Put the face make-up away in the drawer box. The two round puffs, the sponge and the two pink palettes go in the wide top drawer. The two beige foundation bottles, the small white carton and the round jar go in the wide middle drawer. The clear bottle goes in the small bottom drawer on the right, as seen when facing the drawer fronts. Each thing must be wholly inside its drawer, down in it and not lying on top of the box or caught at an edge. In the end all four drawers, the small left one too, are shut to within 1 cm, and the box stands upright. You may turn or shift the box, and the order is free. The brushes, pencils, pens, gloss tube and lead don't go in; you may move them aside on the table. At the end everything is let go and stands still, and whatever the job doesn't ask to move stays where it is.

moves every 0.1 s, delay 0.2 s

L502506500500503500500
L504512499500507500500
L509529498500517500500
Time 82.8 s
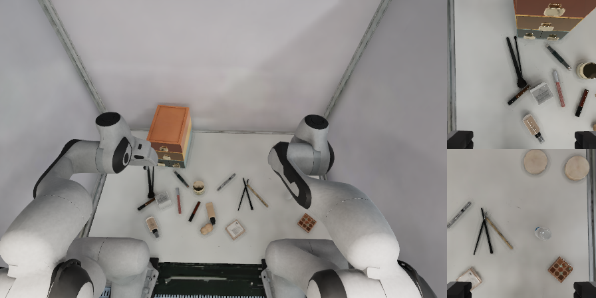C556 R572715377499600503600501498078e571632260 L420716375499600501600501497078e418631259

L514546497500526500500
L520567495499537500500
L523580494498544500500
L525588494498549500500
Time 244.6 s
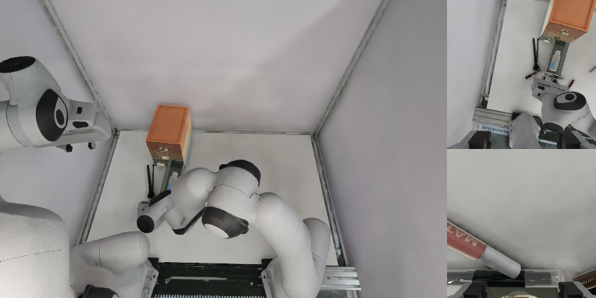C556 R440787367506580560400500510054e511658321 L402653355500600500598500518051e432639248

hold
hold
hold
hold
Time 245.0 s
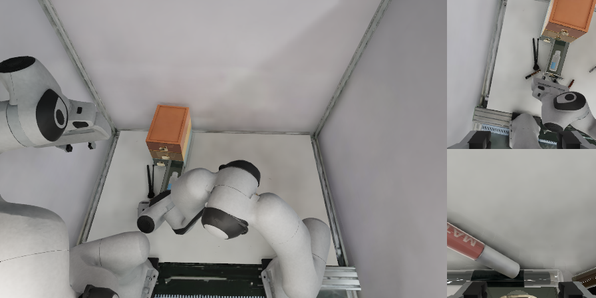C556 R440787368505580560400500510054e511658321 L402653355500600500598500518051e432639248

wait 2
R502499505
R502499511
R503499524
R504499534
R503500546
R503501554
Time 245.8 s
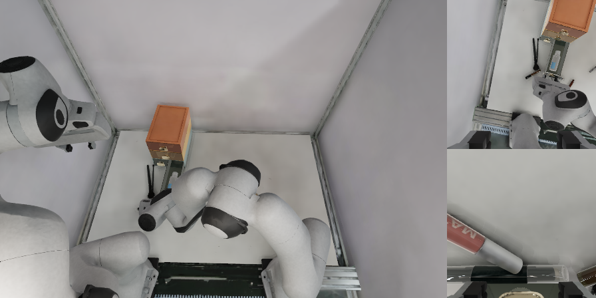C556 R442787371506580560401499510054e511658321 L402653355500600500598500518051e432639248

R503502559
R502502562
R502503562
R501503561
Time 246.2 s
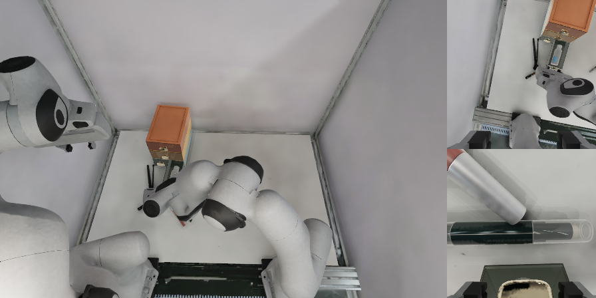C556 R444787387506580560401499511054e512660327 L402653355500600500598500518051e432639248

R501503560
R501503560
R500503554
R500503549
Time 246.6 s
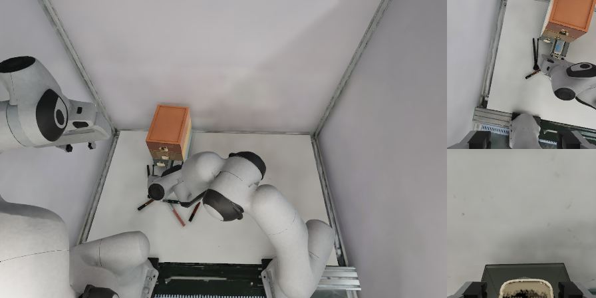C556 R445787402505579561401499510054e513664334 L402653355500600500598500518051e432639248

R499504538
R498504529
R496503519
R496502511
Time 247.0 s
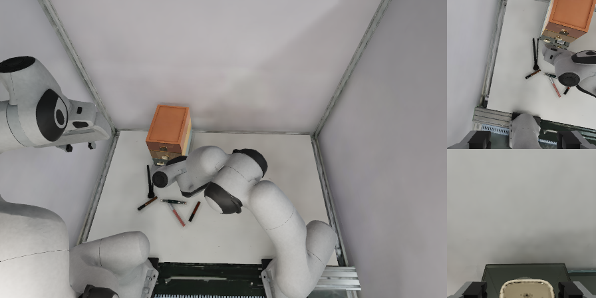C556 R446787415505579561400499510054e515668339 L402653355500600500598500518051e432639248

R496502507
R496501505
R497500505
R497500505
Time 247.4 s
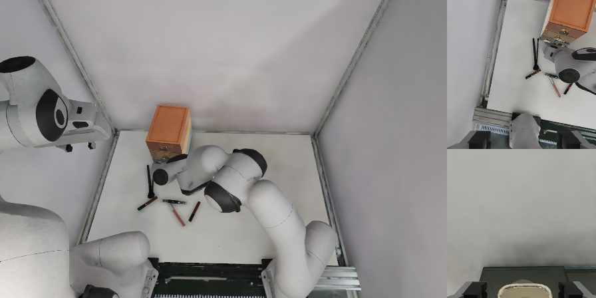C556 R446787418505579561400499510054e515670341 L402653355500600500598500518051e432639248

R498500505
R499500504
R500501502
hold
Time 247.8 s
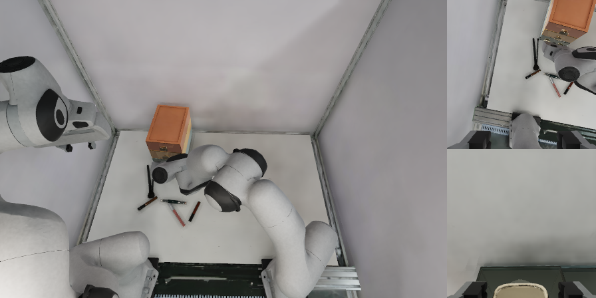C556 R446787418505580560400500510054e515671341 L402653355500600500598500518051e432639248

hold
hold
hold
hold
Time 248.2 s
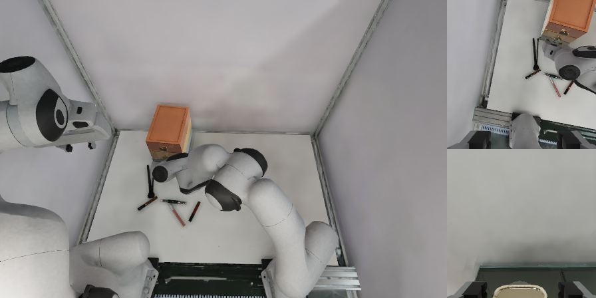C556 R445788419505580560400500509054e515671342 L402653355500600500598500518051e432639248

R500496494
R499493488
R500480481
R503467476500502500500
R510442478500504501500
R516421481500506502500
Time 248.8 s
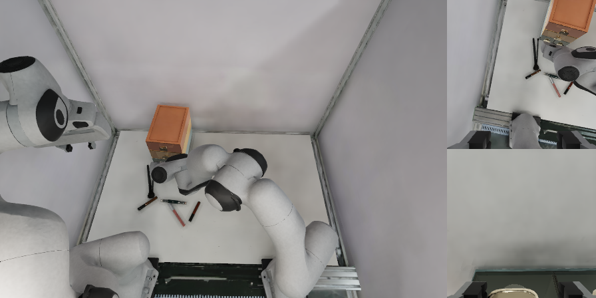C556 R444787417504581559400499509054e516670341 L402653355500600500598500518051e432639248

R521405484500507503500
R528398484499508503500
R534401483498509504500
R538407481497510504500
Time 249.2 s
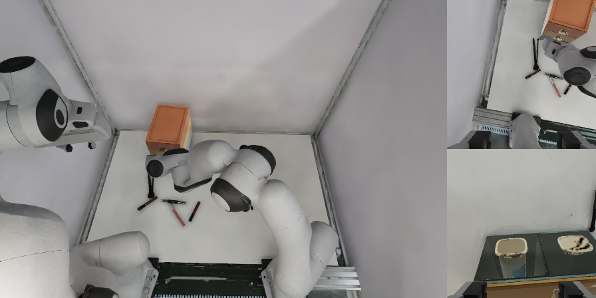C556 R443763415503581559401493515054e522656336 L402653355500600500598500518051e432639248

R544425479496514506500
R549440478495517508500
R566462473492528514500
R581479470490537520500
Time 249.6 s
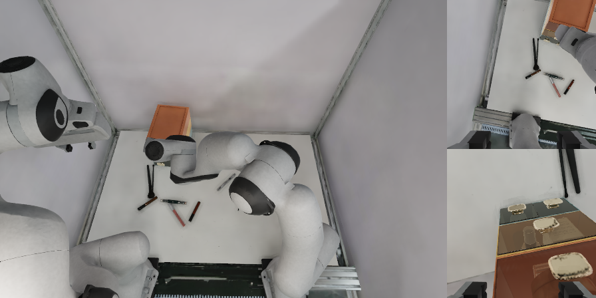C556 R450738414503583556405485527054e535642328 L402653355500600500598500518051e432639248

R595490466489547523500
R602495463489552526500
R605497460489556526500
R605497459489558525500
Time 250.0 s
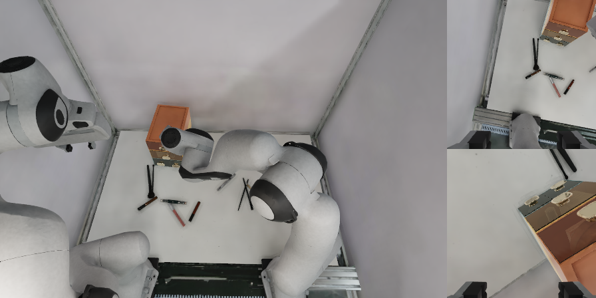C556 R471733410506590543429473565054e547633319 L402653355500600500598500518051e432639248

R604497458489560523500
R601496457489560521500
R600497457489561519500
R599497457489562516500
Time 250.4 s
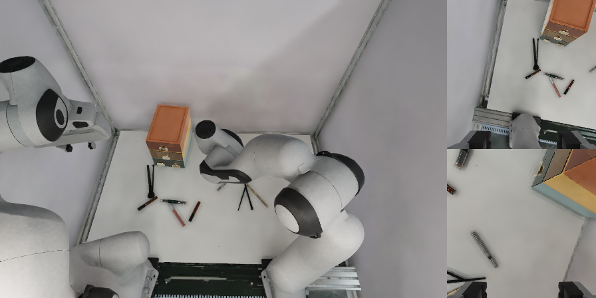C556 R500732404505596528485473595054e560627308 L402653355500600500598500518051e432639248

R598498456488563513500
R596498456487563510500
R586499459487558508500
R577500461488553507500
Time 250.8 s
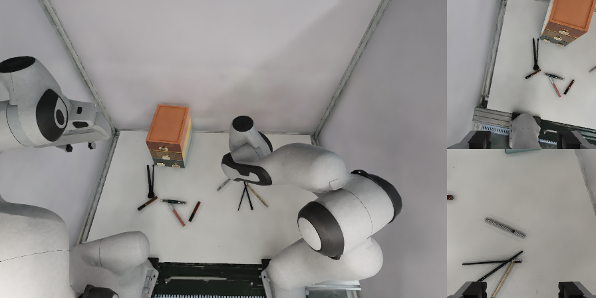C556 R529731397503599513548487587054e571624296 L402653355500600500598500518051e432639248

R556501467491540505500
R538502472493530503500
R519503477496518501500
R508504480497511500500
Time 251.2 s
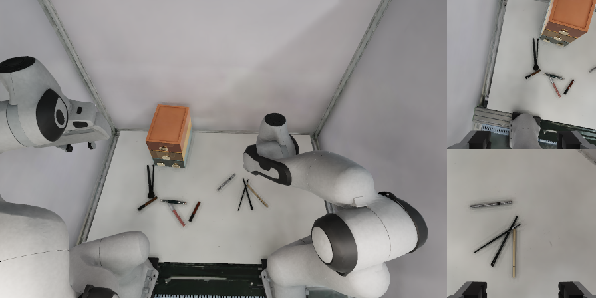C556 R548730392501600503579498561054e576625288 L402653355500600500598500518051e432639248

R503505482497507500500
R502505483498505500500
R502505484498504500500
R502505484498504500500
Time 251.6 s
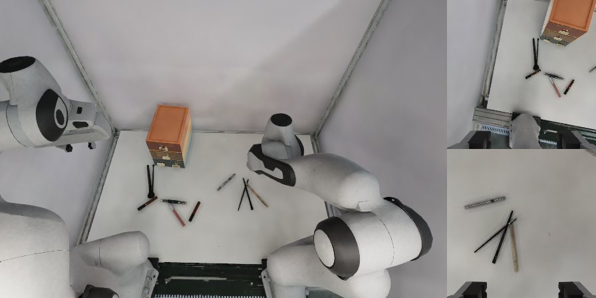C556 R551730390500600502584499554054e576625286 L402653355500600500598500518051e432639248

R502504486498503500500
R501501491
R500500495
hold
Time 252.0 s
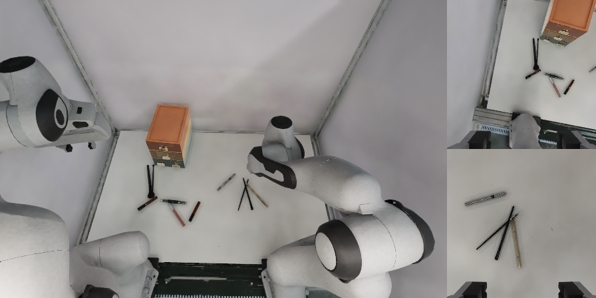C556 R552731387500600500586500551054e577625284 L402653355500600500598500518051e432639248

hold
hold
R499501502
R499501502
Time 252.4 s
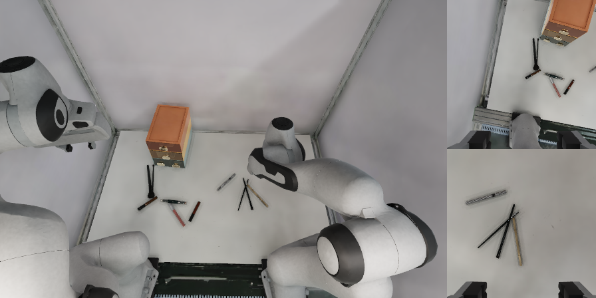C556 R552731386500600500586500550054e578625283 L402653355500600500598500518051e432639248

R499501502
R500501502
R500501502
R501500502
R501500502
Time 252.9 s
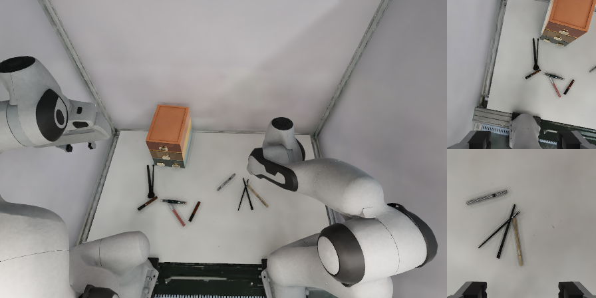C556 R552731386500600500586500550054e578625283 L402653355500600500598500518051e432639248

R501500502
R500500502
R500500502
R500500502
R500499502
R500499502
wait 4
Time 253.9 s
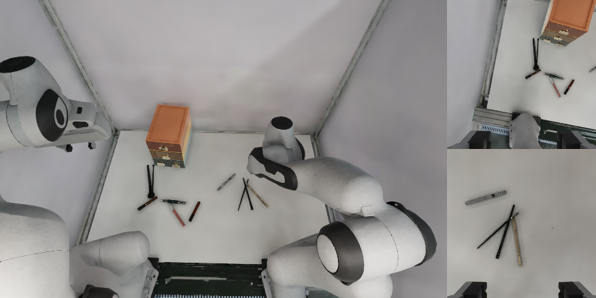C556 R552731387500600500586500551054e577625284 L402653355500600500598500518051e432639248

done
